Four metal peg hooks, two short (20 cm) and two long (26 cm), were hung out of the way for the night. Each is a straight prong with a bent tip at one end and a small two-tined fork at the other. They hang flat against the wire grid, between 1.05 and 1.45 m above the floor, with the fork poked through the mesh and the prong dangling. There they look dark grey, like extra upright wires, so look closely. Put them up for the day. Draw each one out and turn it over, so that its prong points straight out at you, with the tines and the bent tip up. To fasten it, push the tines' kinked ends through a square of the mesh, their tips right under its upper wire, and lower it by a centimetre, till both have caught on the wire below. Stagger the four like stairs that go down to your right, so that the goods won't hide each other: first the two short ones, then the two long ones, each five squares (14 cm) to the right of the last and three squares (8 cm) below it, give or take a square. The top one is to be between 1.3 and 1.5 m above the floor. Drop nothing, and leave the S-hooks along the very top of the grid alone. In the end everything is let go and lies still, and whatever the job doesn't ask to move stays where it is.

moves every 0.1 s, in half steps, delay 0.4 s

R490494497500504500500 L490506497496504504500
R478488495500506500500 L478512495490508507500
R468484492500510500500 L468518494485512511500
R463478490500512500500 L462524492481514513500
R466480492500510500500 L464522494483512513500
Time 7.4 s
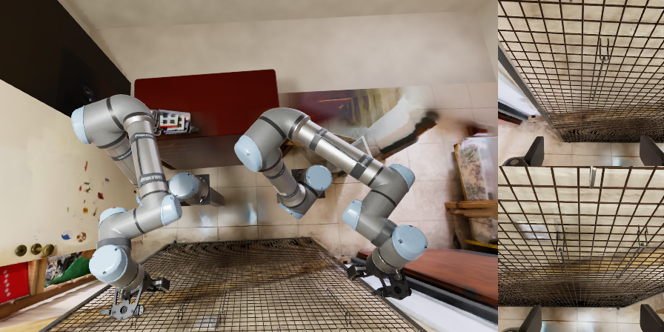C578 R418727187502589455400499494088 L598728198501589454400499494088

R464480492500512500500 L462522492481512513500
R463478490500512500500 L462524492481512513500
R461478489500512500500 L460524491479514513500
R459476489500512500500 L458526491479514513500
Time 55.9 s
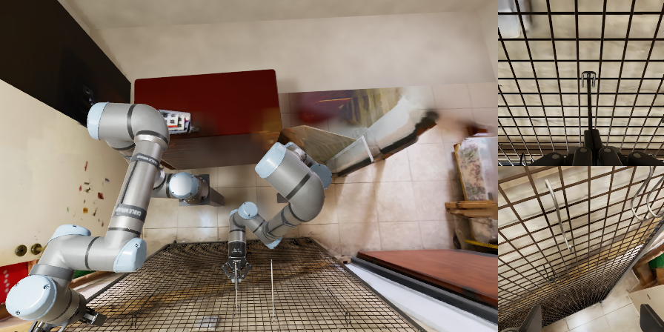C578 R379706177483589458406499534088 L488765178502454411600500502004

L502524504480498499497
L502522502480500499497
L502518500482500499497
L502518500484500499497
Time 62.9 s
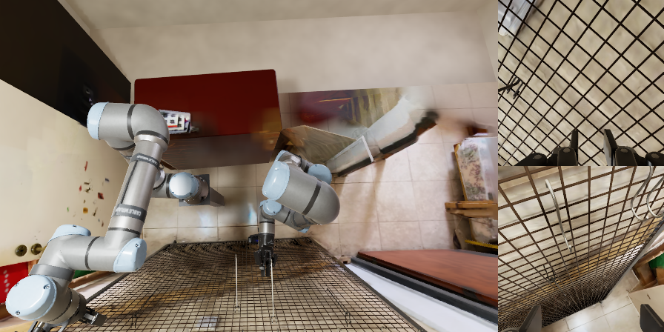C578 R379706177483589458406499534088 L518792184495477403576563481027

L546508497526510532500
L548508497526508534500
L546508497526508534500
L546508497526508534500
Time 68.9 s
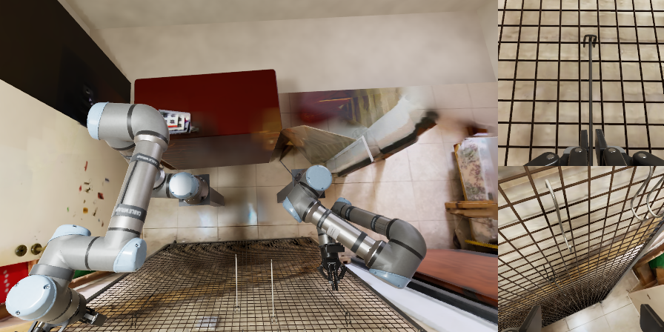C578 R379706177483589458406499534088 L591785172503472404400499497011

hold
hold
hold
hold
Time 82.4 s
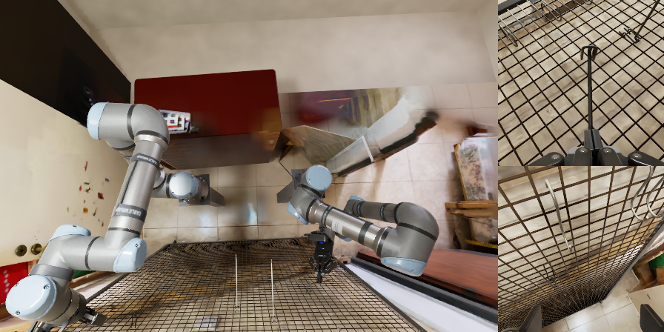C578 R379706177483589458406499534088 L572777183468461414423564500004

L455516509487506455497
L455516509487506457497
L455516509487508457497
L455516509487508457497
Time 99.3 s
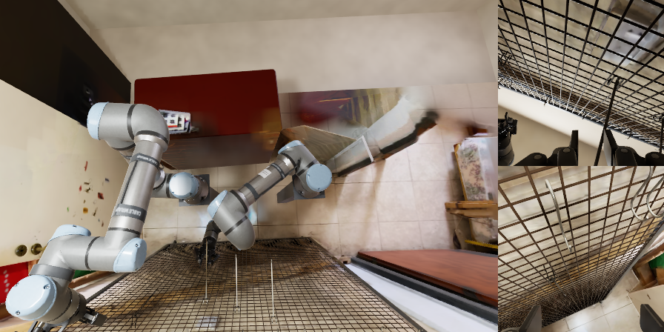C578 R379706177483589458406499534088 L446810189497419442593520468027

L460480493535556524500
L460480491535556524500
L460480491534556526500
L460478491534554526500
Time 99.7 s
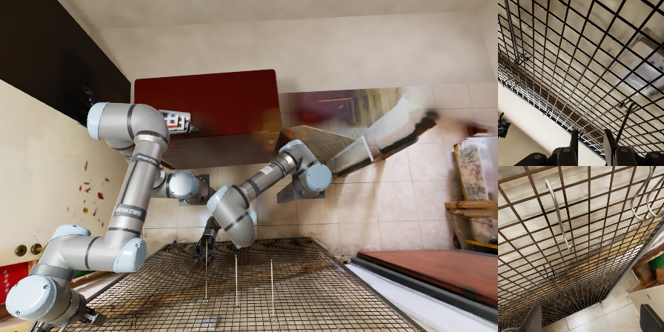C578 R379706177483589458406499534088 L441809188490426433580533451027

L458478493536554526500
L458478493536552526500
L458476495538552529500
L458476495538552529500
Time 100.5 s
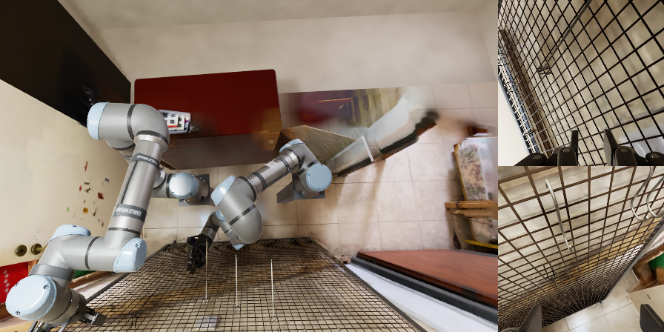C578 R379706177483589458406499534088 L431804186471443423543564436027

L460476495544542533500
L460476497546540535500
L460476497546536537500
L458474499548534539500
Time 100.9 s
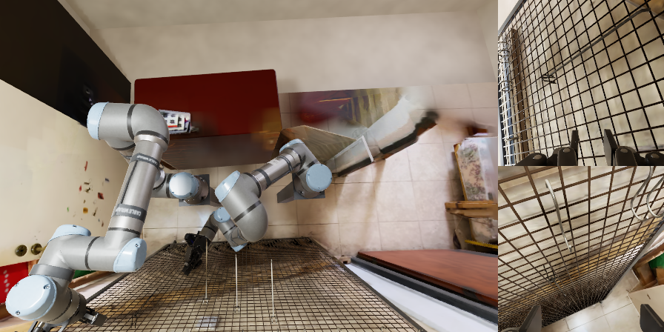C578 R379706177483589458406499534088 L426802185461452422521578441027

L456472501548528539500
L456472503549524541500
L458472505551520541500
L460474505553516542500
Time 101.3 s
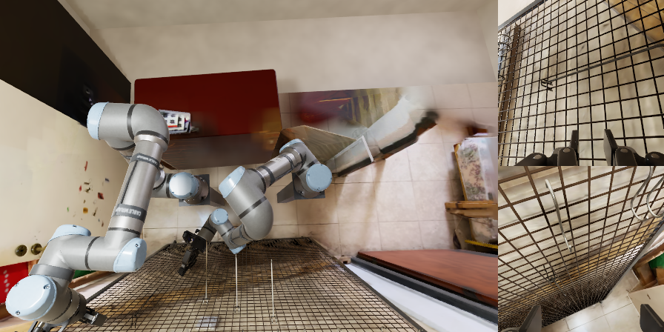C578 R379706177483589458406499534088 L422800184454461420500590455027

L460474503553512544500
L460476501553510544500
L458478497549506547500
L458480495547504549500
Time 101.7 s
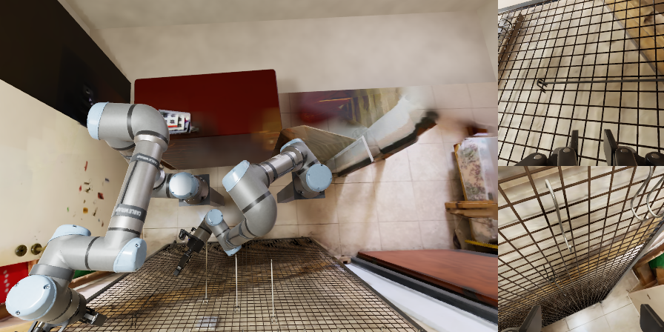C578 R379706177483589458406499534088 L417798184451469418481595476027

L456482491543500551500
L457482489539498553500
L457486487535496552500
L459494487533494554500
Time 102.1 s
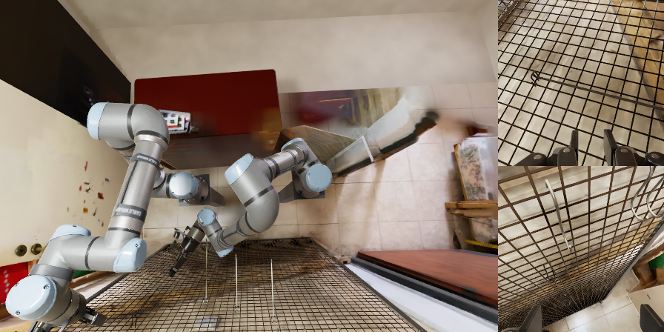C578 R379706177483589458406499534088 L412796184452479415463593498027

L457498487528492556500
L457500487526488560500
L457504487520486561500
L459506487516484563500
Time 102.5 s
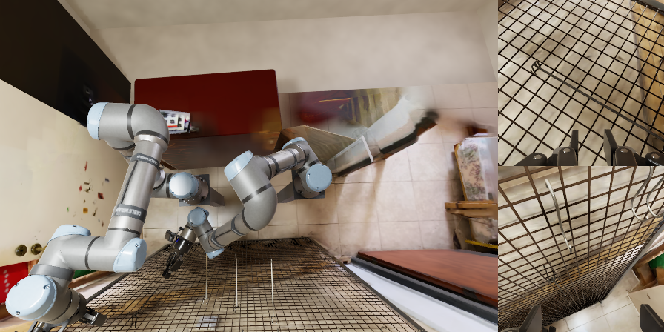C578 R379706177483589458406499534088 L407794182457484411444582513027

L461508489512482565500
L461508489508480567500
L463508490506478567500
L465508490504478566500
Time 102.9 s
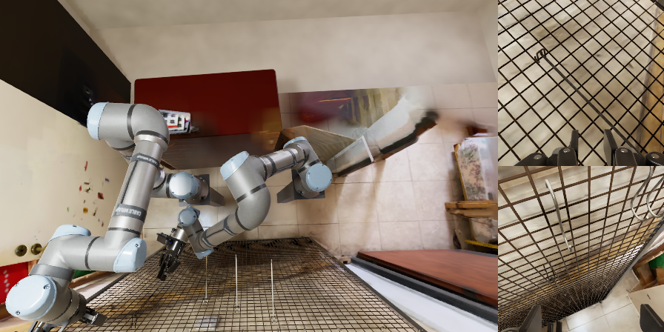C578 R379706177483589458406499534088 L402794180465485408425564518027

L467508488502476566500
L469506486500476566500
L471502480498476560500
L475498476498478556500
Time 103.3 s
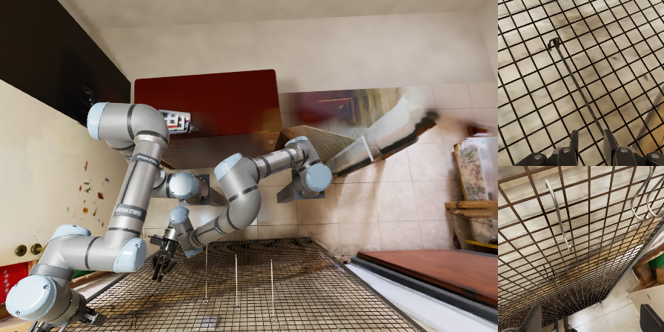C578 R379706177483589458406499534088 L397795178477480405410541513027

L481496479497484542500
L488484469498490530500
L493472459499494518500
L497462450499496510500
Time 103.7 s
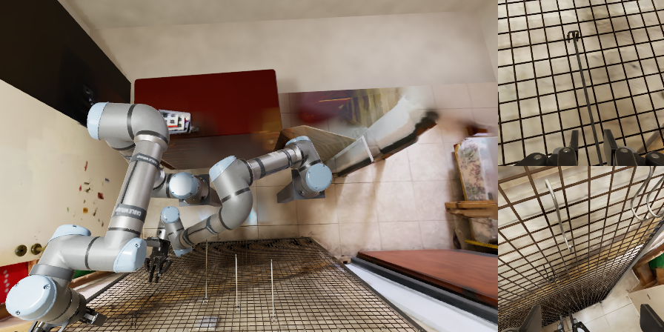C578 R379706177483589458406499534088 L394796176493476403401515504027

L500458440
L501466454
L500476468
L499484482
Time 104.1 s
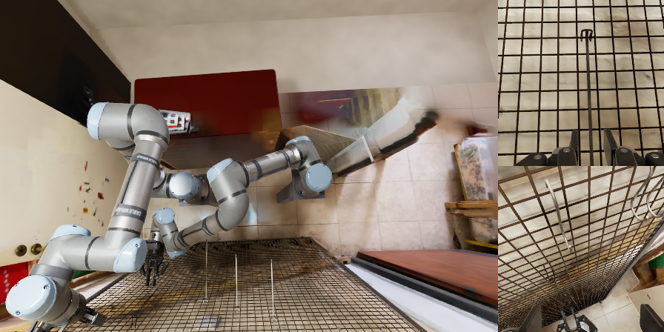C578 R379706177483589458406499534088 L392794173502475403400501498027

L499490492
L498494496
L498496498
hold
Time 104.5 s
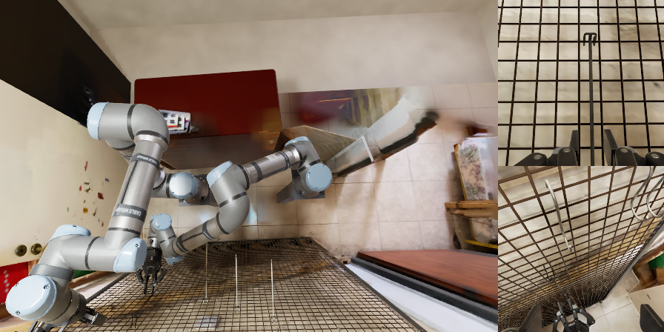C578 R379706177483589458406499534088 L392791167503475403400499497027

hold
hold
hold
hold
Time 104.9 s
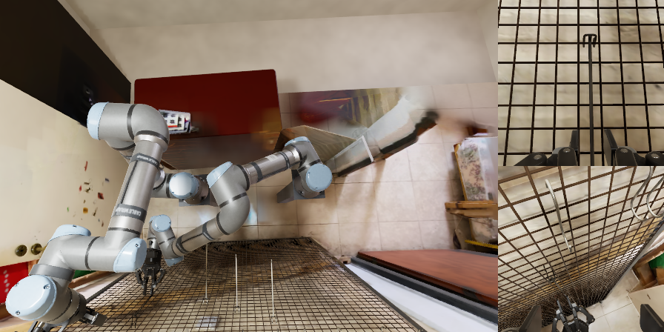C578 R379706177483589458406499534088 L392790166503475403400499497027

L499488486
L498474470
L499468460502500502495
L499466456
L500470462502500502491
L500476468500500500491
L501484478
L501490486
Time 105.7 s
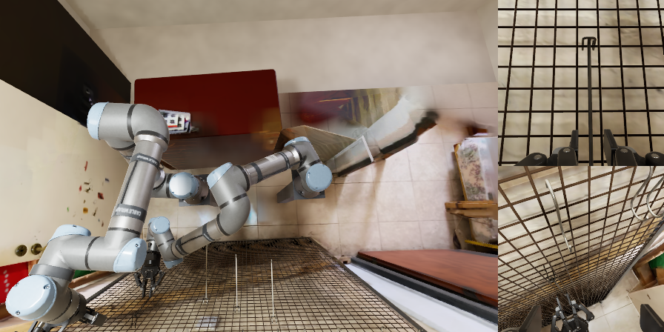C578 R379706177483589458406499534088 L392787163503475403400499497027

L501494492
L500496494
L500498496500500500483
L500498496500500500483
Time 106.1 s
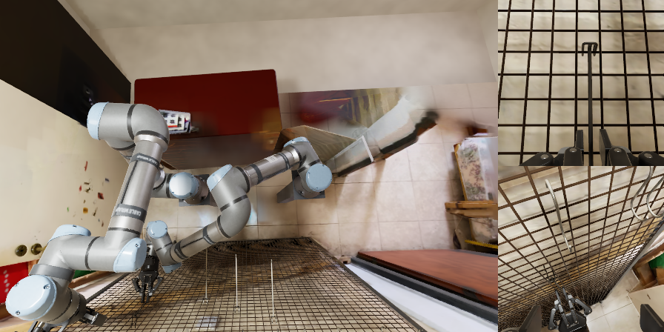C578 R379706177483589458406499534088 L391784159503476403400499497018

L500500498500500500483
hold
hold
hold
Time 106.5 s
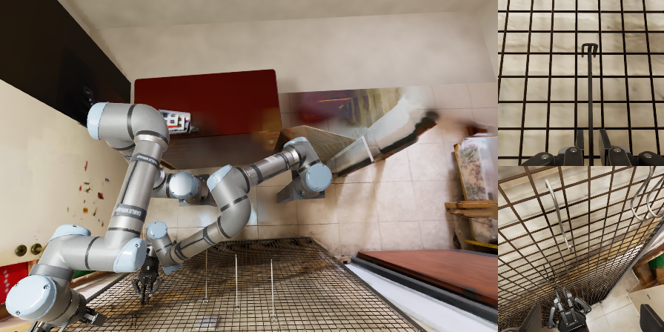C578 R379706177483589458406499534088 L391784158503475403400499497018

L499496512
L501490522
L500490524
L500488532
L500486538
L500486536
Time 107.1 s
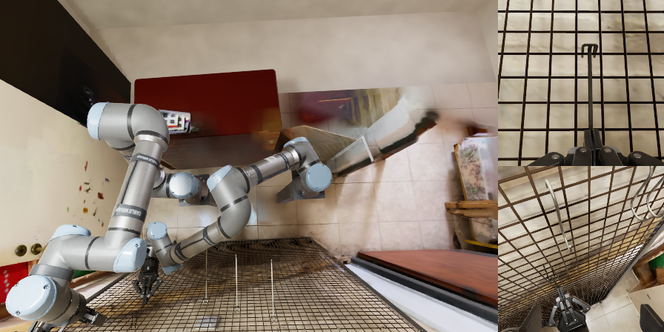C578 R379706177483589458406499534088 L391784158503475403400499497004

L499486540
L499486542
L499486544496496494497
L497488546493494490497
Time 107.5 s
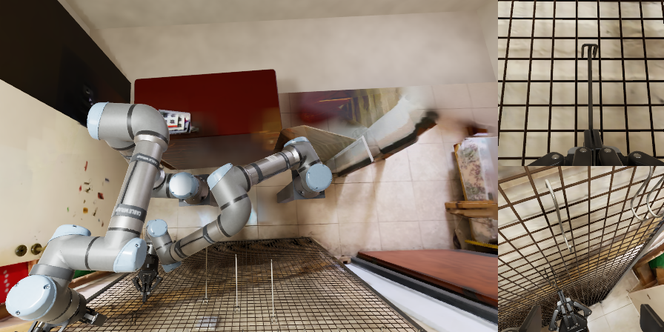C578 R379706177483589458406499534088 L391783161503475403400499497004

L495492546487488481497
L493496544484484473497
L491500542480480469497
L492510538480476465497
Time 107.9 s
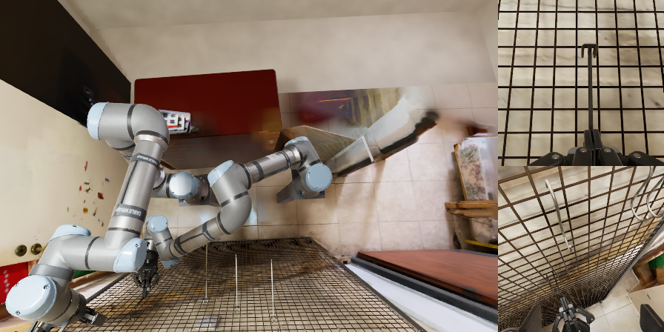C578 R379706177483589458406499534088 L391781166503475403400500497004

L492514534480474463497
L492516532482470463497
L494518530486468463497
L492516528488466465497
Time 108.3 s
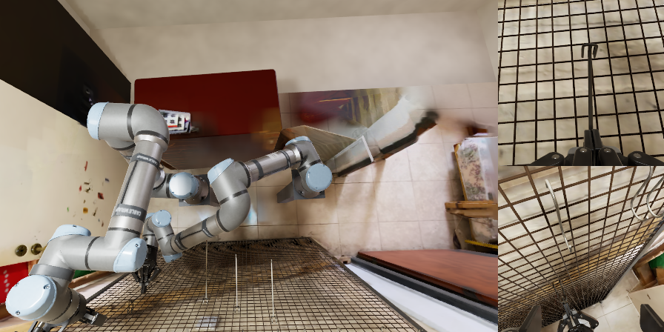C578 R379706177483589458406499534088 L390780171506468405401508491004

L494516528492462465497
L494518528494460466497
L496518528498458466497
L498520528502456466497
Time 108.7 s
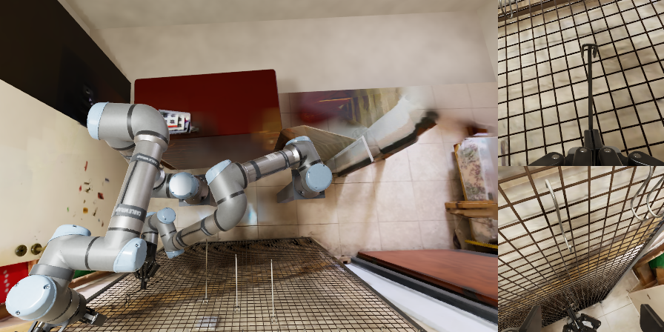C578 R379706177483589458406499534088 L389782174512460409405522478004

L500522528504454466497
L502524528508454466497
L504526528510454465497
L506528530510452463497
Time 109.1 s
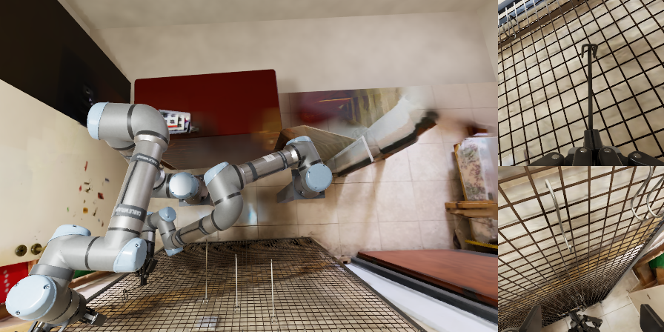C578 R379706177483589458406499534088 L389784177520455413414535462004

L512530529511454459497
L516532529511454457497
L520534527511456455497
L522534527509458452497
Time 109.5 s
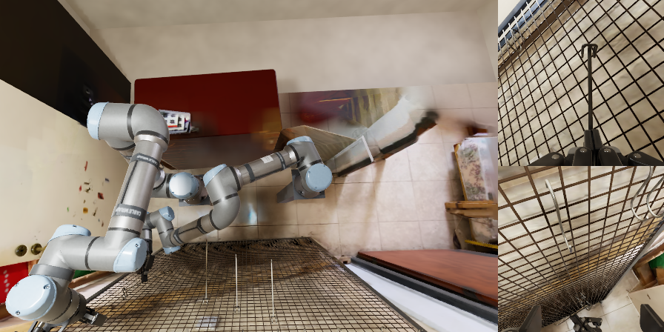C578 R379706177483589458406499534088 L389786180530453417429547448004

L524534528509460452497
L524532526507460452497
L527532524507460452497
L529532522505462452497
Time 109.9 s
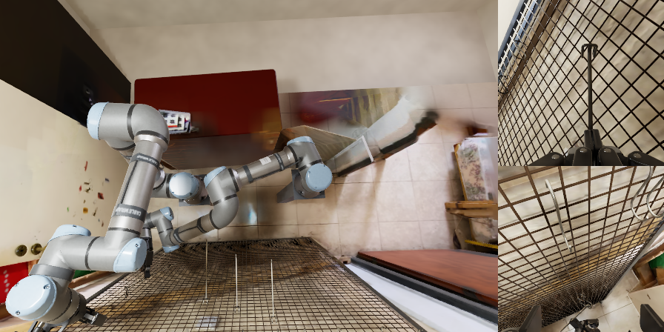C578 R379706177483589458406499534088 L390790183537451421449561439004

L529532522505462452497
L529532522505462452497
L531536522505462450497
L531536520505462450497
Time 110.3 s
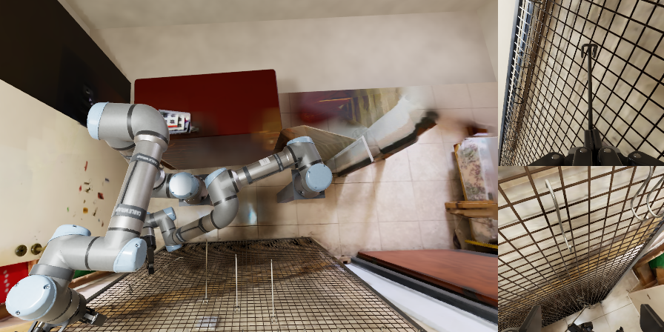C578 R379706177483589458406499534088 L393794186539446426473570434004

L531536520505462450497
L531536520505464450497
L531536520505464450497
L531538520505464450497
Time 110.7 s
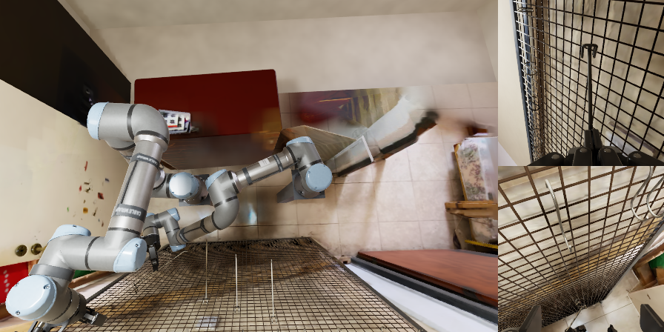C578 R379706177483589458406499534088 L396797189539439431498575433004

L531532520505464450497
L531528518505464452497
L531526518505464452497
L531526518505464452497
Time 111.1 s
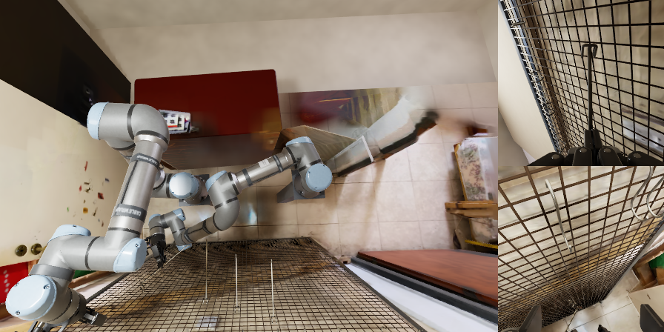C578 R379706177483589458406499534088 L400801191536433435523574437004

L531526518505464450497
L531526518505464450497
L531524516505464450497
L531524516505464450497
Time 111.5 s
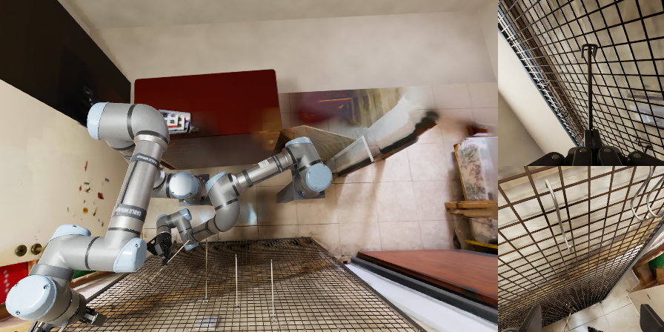C578 R379706177483589458406499534088 L404806193531427439547568443004

L531524516505464448497
L531524516507462448497
L531522516507462446497
L531520516509462447497
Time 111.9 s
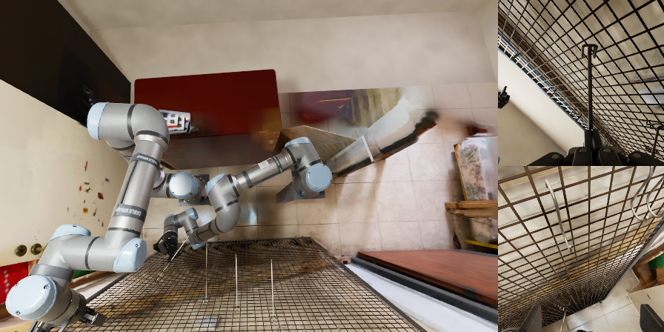C578 R379706177483589458406499534088 L407809195525423441567557453004

L531518514509462447497
L533516514511462447497
L531510512513460447497
L531504510517460447497
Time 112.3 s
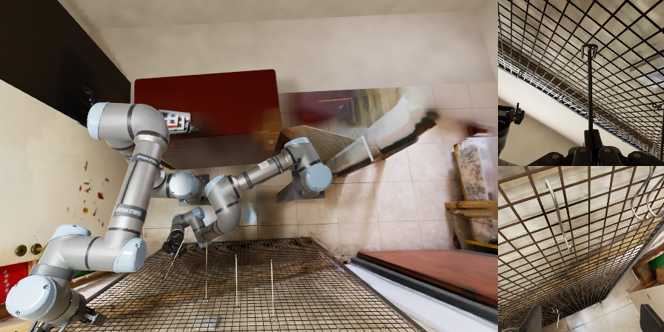C578 R379706177483589458406499534088 L411813197517420442585542467004

L528486502523460451497
L526472496529460456497
L519450481524470467497
L514432469517480479497
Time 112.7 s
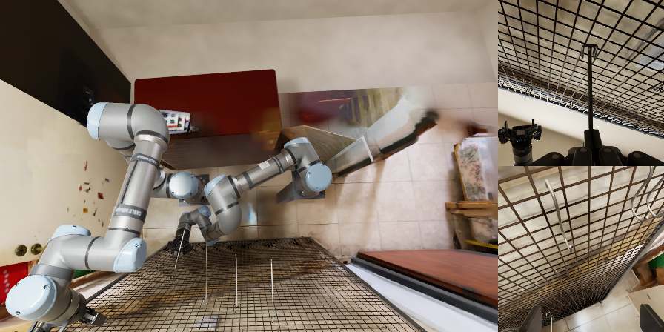C578 R379706177483589458406499534088 L415815199508420440596523483004

L509434460511488487497
L507440454506494494497
L504458462
L504474474
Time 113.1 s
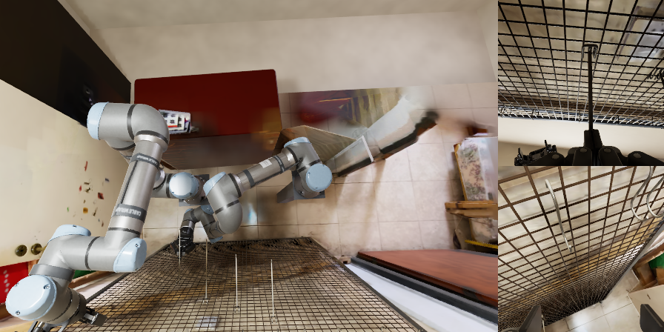C578 R379706177483589458406499534088 L418812198504425434600506499004

L503484486
L503490492
L500494496
L500496498
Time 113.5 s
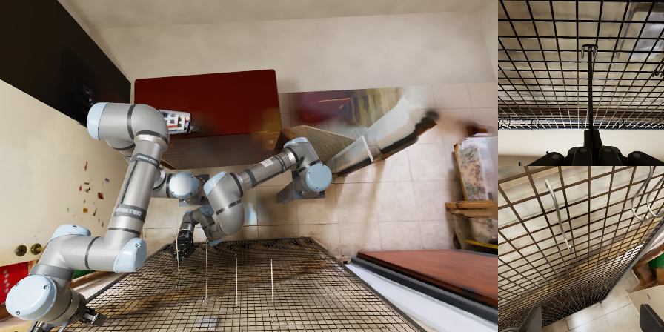C578 R379706177483589458406499534088 L418806193503428431600502503004

hold
hold
hold
hold
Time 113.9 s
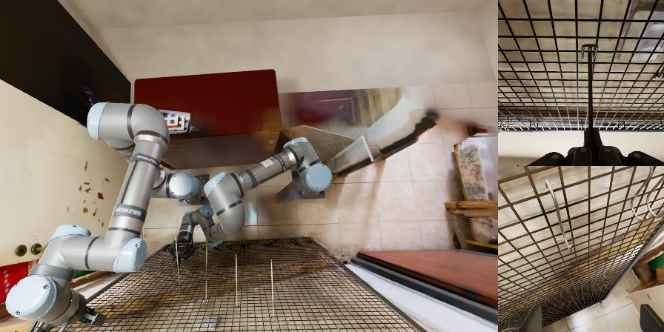C578 R379706177483589458406499534088 L419804192504428431600502503004

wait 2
L499496490
L499492480
L499490478
L500488476
L497488478
L497490478
L497490480
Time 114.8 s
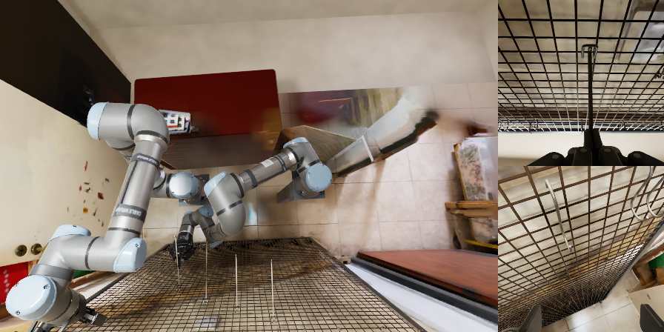C578 R379706177483589458406499534088 L419804191504428431600502503004

L499490480
L499490480
L499492480
L499494480
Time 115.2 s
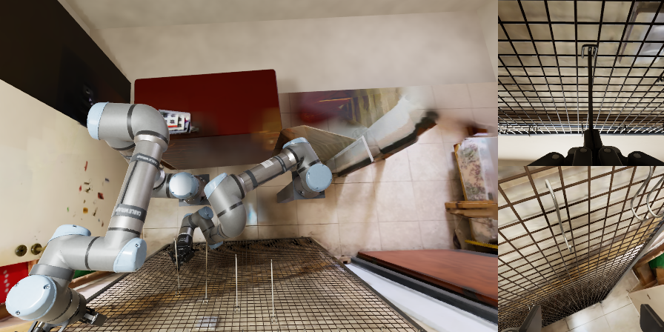C578 R379706177483589458406499534088 L419803188503428431600502503004

L499500484
L499506488
L498516496490500501497
L498524502484500501497
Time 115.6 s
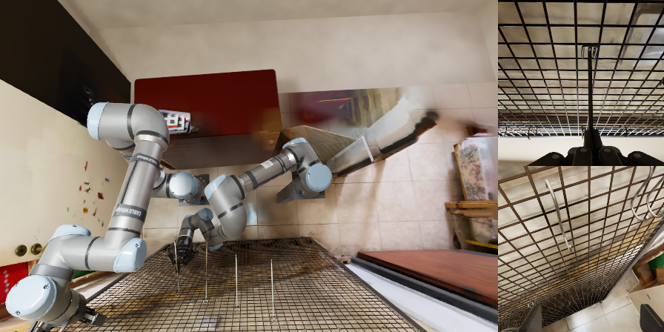C578 R379706177483589458406499534088 L419802186503428431600502503004

L500530506480500501497
L500530506478500499497
L500530506478500499497
L500528504478500499497
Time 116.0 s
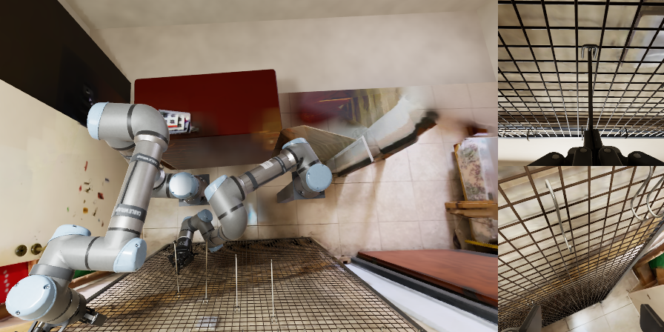C578 R379706177483589458406499534088 L419802185504427431600502503004

L500528504478500499497
L500526502480500499497
L500524502480500499497
L500522500482500499497
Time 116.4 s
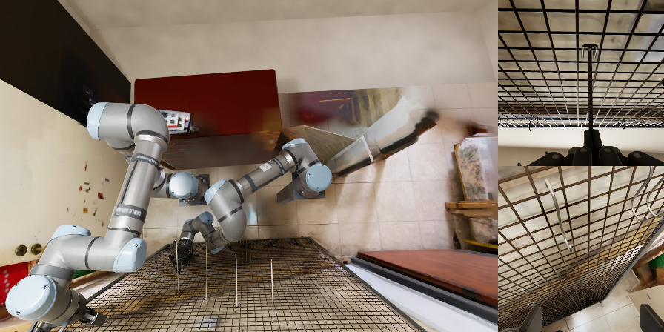C578 R379706177483589458406499534088 L419806185504422438600502503004

L500520500484500501497
L500518500486500501497
L500516500488500501497
L500514500490500499497
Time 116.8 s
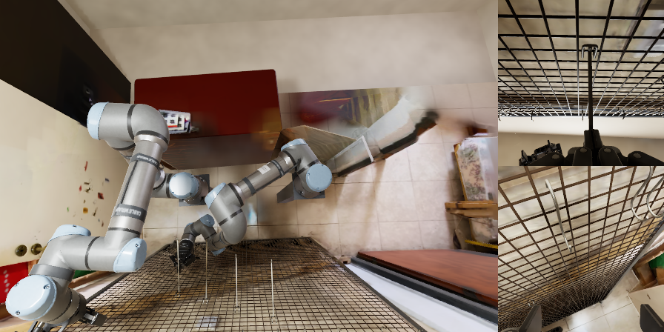C578 R379706177483589458406499534088 L418808186503417445600502503004

L500514500490500499497
L502512500490500499497
L502512500492500499497
L502512500492500499497
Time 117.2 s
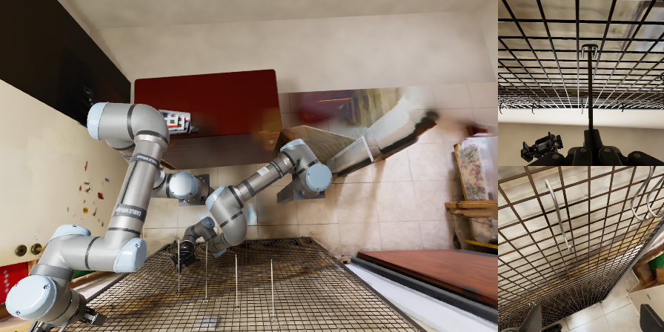C578 R379706177483589458406499534088 L418810186503414450600502503004

L500512500492500499497
L500512500492500499497
L500512500492500499497
L500512500492500499497
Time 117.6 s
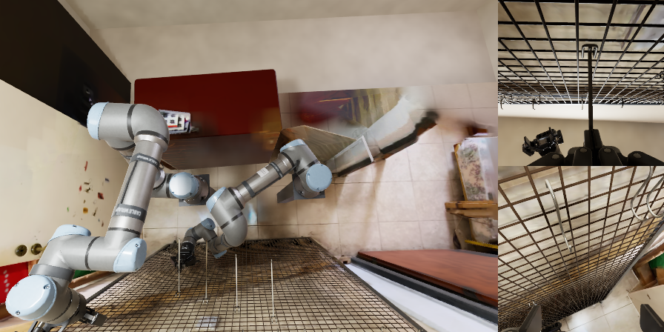C578 R379706177483589458406499534088 L418811186503412453600502503004

L500512500492500499497
L500512500492500501497
L500510500492500501497
L500508500494500502497
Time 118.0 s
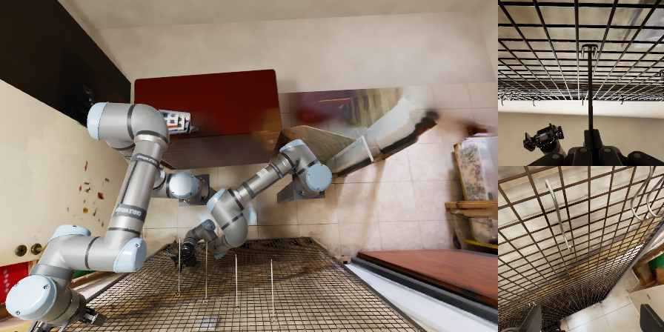C578 R379706177483589458406499534088 L418812186503410456600502503004

L502506500
L502506500
L502506500
L500504500
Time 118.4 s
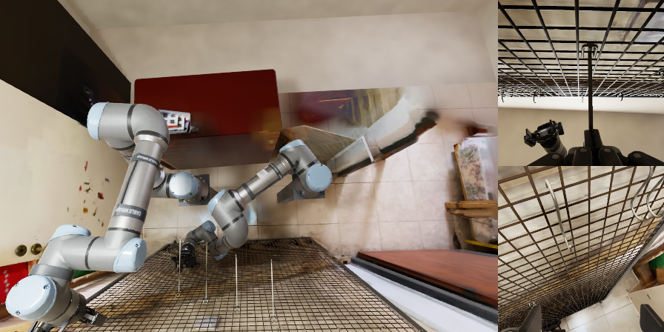C578 R379706177483589458406499534088 L418813185503409459600502503004

hold
hold
hold
hold
